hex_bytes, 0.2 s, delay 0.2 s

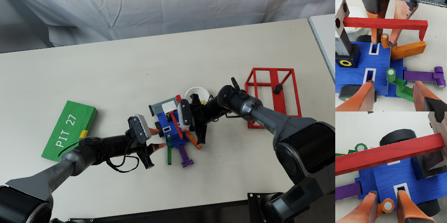R 26 786 278, -55 83 -5, -9 -1 100, 13. L -56 761 227, 74 59 32, 39 0 -92, 36. Camera 867, -3 92 39, 100 4 0

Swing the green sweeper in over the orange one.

7B57B57D97C77F386DEA7800800800800800800A28
